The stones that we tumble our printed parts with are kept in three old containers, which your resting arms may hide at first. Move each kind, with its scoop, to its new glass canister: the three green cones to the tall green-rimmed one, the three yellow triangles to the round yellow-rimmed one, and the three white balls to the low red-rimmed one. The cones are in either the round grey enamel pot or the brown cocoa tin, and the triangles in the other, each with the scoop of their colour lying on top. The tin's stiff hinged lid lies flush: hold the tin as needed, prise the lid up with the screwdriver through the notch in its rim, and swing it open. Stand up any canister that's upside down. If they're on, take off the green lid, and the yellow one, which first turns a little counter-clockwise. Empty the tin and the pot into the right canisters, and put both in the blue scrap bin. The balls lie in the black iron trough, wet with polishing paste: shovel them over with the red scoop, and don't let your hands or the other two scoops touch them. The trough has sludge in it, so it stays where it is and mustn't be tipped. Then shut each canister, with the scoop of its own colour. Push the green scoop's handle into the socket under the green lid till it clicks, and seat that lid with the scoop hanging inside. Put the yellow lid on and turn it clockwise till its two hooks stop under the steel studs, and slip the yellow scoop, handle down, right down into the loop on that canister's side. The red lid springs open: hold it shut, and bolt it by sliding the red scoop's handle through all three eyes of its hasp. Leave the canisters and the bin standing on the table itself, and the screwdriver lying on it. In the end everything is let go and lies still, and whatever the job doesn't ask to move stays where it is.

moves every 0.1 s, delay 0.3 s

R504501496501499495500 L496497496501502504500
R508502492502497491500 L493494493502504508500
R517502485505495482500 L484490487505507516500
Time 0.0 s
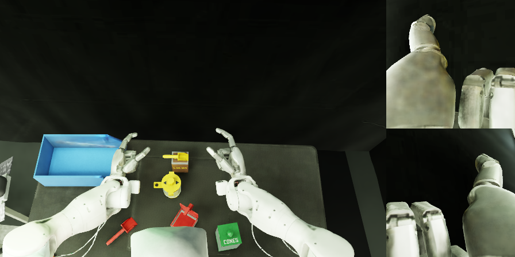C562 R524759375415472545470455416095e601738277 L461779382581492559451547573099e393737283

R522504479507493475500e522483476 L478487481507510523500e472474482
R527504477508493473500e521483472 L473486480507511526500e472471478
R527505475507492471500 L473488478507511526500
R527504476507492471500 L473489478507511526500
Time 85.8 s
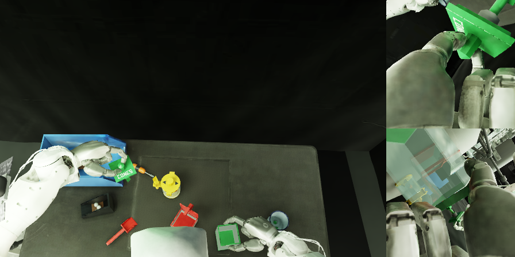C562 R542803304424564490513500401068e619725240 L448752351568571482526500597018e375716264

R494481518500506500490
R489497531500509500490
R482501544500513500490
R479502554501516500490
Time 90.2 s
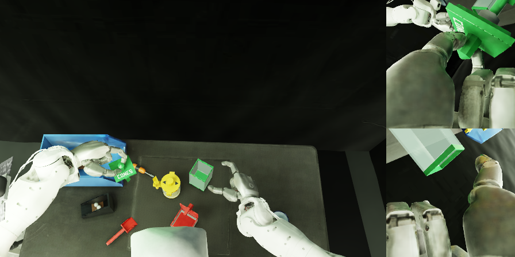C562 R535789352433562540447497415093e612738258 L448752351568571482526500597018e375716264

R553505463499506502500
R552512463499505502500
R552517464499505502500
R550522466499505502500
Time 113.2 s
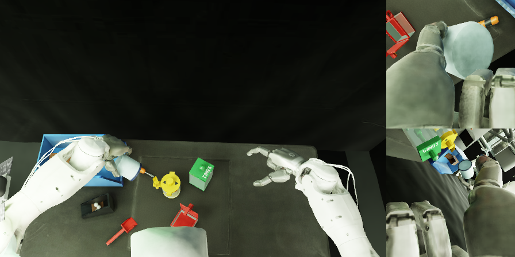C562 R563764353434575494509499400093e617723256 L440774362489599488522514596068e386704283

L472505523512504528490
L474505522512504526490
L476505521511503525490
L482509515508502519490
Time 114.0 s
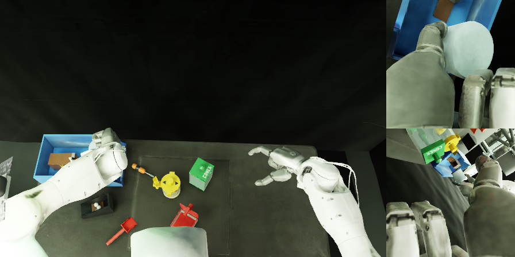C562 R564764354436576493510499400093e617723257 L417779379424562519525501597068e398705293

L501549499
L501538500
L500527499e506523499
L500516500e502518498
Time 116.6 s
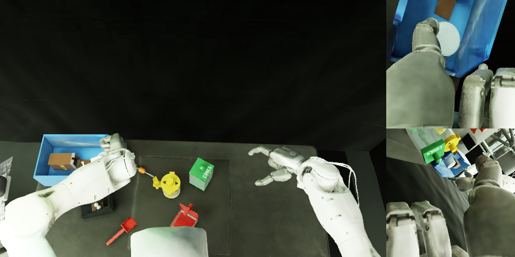C562 R564764354436576493510499400093e617723257 L421784379421558521526500597087e400711295

L511512459491499477468
L514515450491497473484
L514515446492494472495
L513512445493492472500
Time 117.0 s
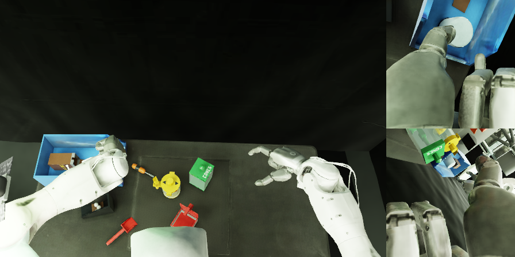C562 R564764354436576493510499400093e617723257 L425780369436575516527502596040e390707287

L511511446494489472500
L510511447494486473500
L506512451496484475500
L502513454497482476500
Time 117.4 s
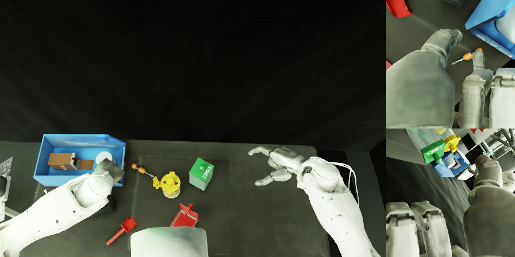C562 R564764354436576493510499400093e617723257 L433786345474596503518502598029e378710270

L497518456498480477500
L492522459499478479500
L485528462499475482500
L480534465500474484500
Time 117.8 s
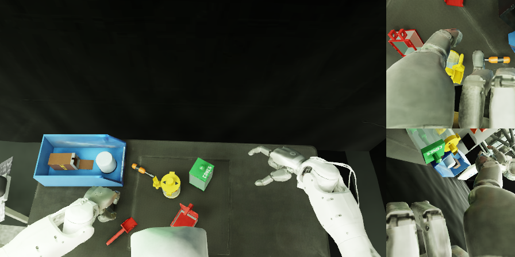C562 R564764354436576493510499400093e617723257 L437792324513599498494503600029e370710252

L479537472501477488500
L480538477501480492500
L487527485500488496500
L493516492500494498500
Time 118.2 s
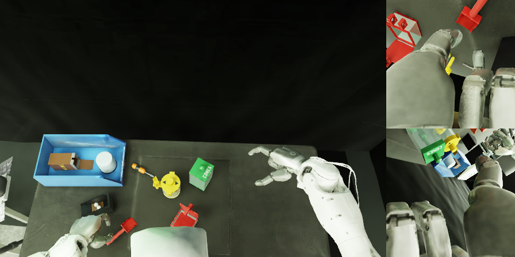C562 R564764354436576493510499400093e617723257 L431805308538592509459508591029e369710242

L498507497500497499500
L500502499
hold
hold
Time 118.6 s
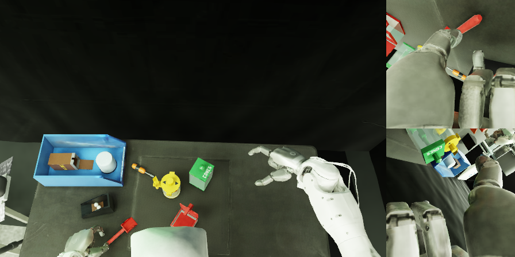C562 R564764354436576493510499400093e617723257 L426815302541589517445510583029e369713245

hold
L505505503
L509511504
L510515503
L509517503500500499500
L508514502
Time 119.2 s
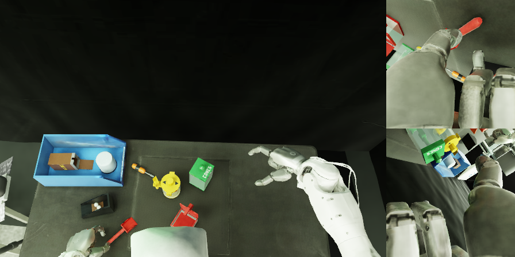C562 R564764354436576493510499400093e617723257 L427817303541590517445510583029e370714247

L507511501
L503506501500500500471
L500501500500500500471
L499500500500500500494
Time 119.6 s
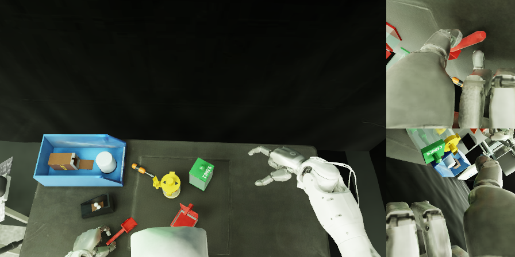C562 R564764354436576493510499400093e617723257 L430824305542589517445510583029e371719253

L500500500500500500494
L500500500500500500494
L500490500
L500479500
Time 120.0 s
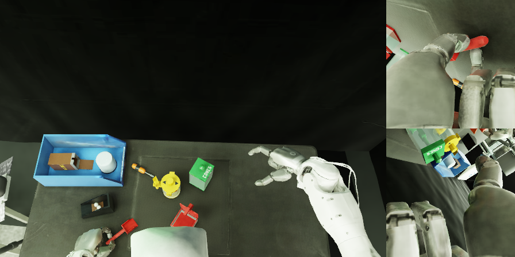C562 R564764354436576493510499400093e617723257 L431824305542589517445510583009e372720254

L485472500502505503494
L472468500503510506494
L456467503503514509494
L446467505504518511494
L443469510502517513494
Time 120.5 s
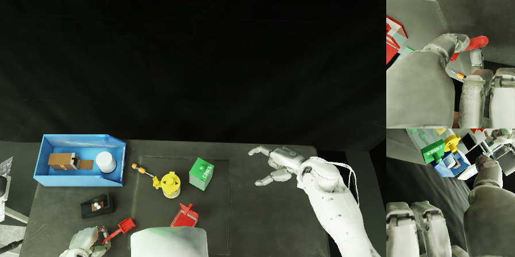C562 R564764354436576493510499400093e617723257 L427815304541590515450508587009e370713245

L443472515499515514494
L446477525495512514494
L448481533493510514494e499500512
L457486538492507511494e497506525
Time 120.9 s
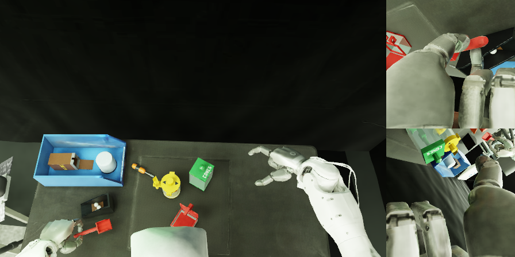C562 R564764354436576493510499400093e617723257 L405801307527596508474499597009e369703227

L464494537490503508494
L477502529493501505494
L488512518496500503494
L495516509
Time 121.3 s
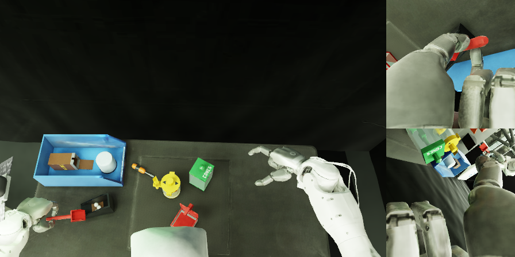C562 R564764354436576493510499400093e617723257 L382794320509599493486508599009e369703231

L500518502
L500510500
L500502500
hold
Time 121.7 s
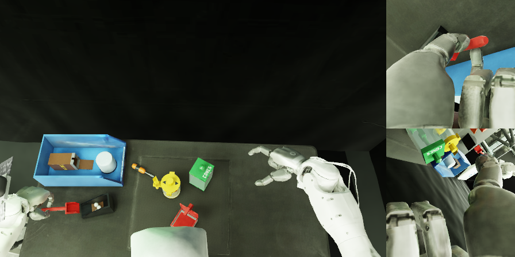C562 R564764354436576493510499400093e617723257 L377799327505599488486513598009e369707240

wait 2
L504504500501499499494
L506508500501497498494
L507513500
L508515501500500499494
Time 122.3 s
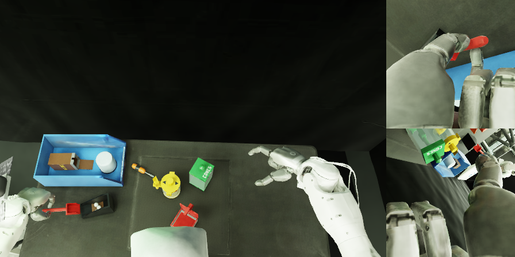C562 R564764354436576493510499400093e617723257 L377801327505599488486513598009e369708241

L509516501500501498494
L509516501500500498494
L512513502501500497494
L514511502501500497494
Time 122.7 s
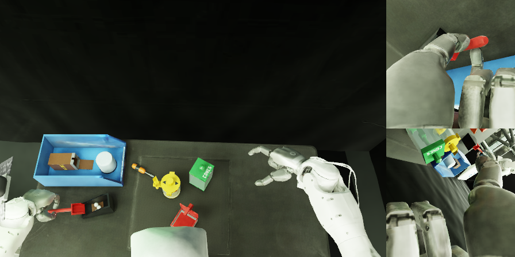C562 R564764354436576493510499400093e617723257 L380807327508599489484512598009e369709244

L514510502500500497494
L515508503500500496494
L517507503501500495494
L517506502501500494494
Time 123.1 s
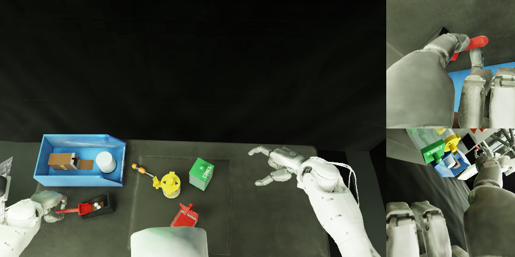C562 R564764354436576493510499400093e617723257 L385812328512599490485512598009e369712247

L514504502501500492494
L512503502502500491494
L510503501502500491494
L509503501501500491494
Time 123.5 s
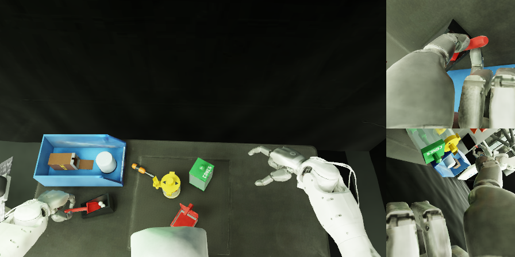C562 R564764354436576493510499400093e617723257 L392814330521597492485512598009e370714250

L507502501501500491494
L506501500502501491494
L506501500502501492494
L505501501501500492494
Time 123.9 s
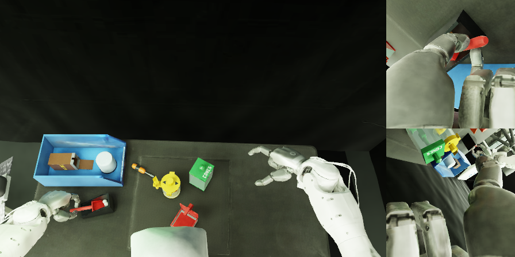C562 R564764354436576493510499400093e617723257 L396815331534594495487510599009e371716252

L504500501501500491494
L504499500502500491494
L503498500502500491494
L503498500501500491494
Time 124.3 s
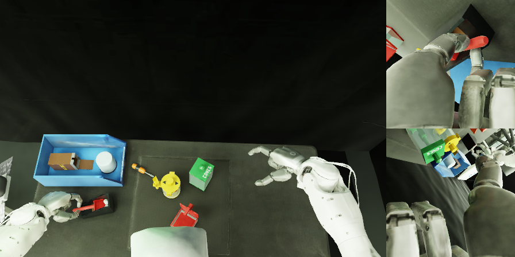C562 R564764354436576493510499400093e617723257 L399816332546589497489509599009e371718254

L502493500501500492494
L500488499502500492494
L495481499501500495494
L493476499
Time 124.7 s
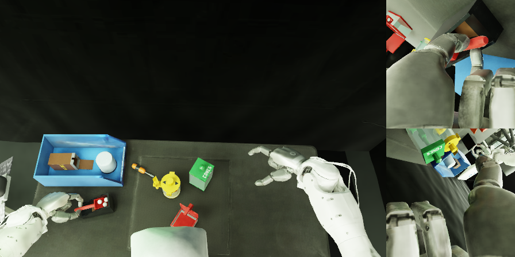C562 R564764354436576493510499400093e617723257 L400814332558581500490508599009e372720255

L497473499500500499494
L500472499
L516479499501504500494
L532486499501508501494
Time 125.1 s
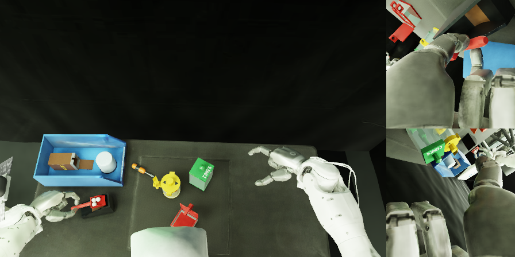C562 R564764354436576493510499400093e617723257 L399805331563577501490507599009e371717252

L542490498500510500494
L546492498500510500494
L548495498500511501494
L548497498500511500494
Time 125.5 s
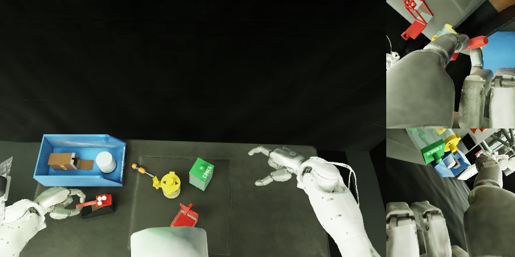C562 R564764354436576493510499400093e617723257 L409797331563577496499506600009e370714249

L548499498500511500494
L548501498500511501494
L548504498500511500494
L548506497500511500494
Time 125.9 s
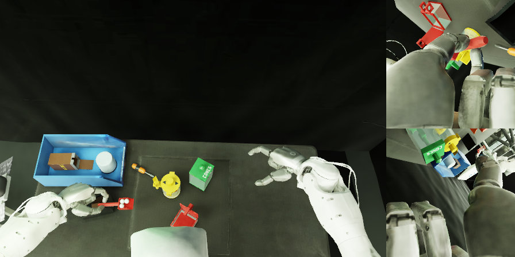C562 R564764354436576493510499400093e617723257 L430795331561578485515507599009e371716254

L548508497500511500494
L548509497500511500494
L546512497500510501494e519520524
L545513497500510500494e521521523
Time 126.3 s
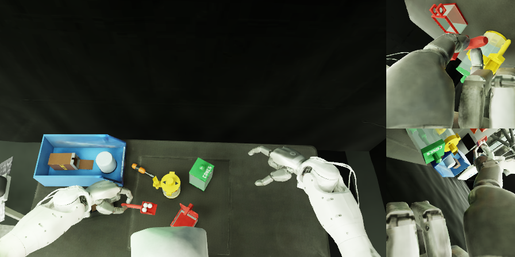C562 R564764354436576493510499400093e617723257 L450797330558578476531507595009e376721264

L532511497500507500494
L520507498500504500494
L509504499
L503501500
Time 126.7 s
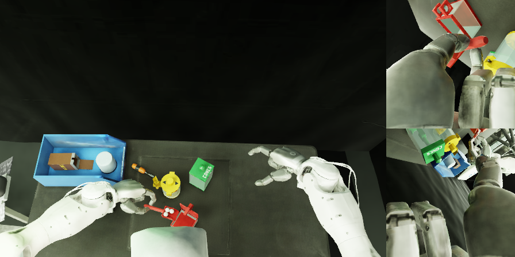C562 R564764354436576493510499400093e617723257 L469802330553578468545507589009e383728274

L500501500
hold
hold
L499508500
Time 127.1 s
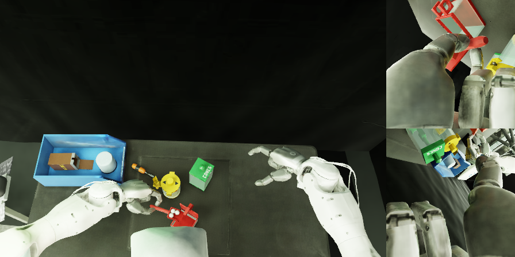C562 R564764354436576493510499400093e617723257 L473803330553578466547507588009e385730277

L498516500
L499515499502500502494
L499512499503500505494
L499504500504500508494
L499498501505500510494
L498496502505500511494
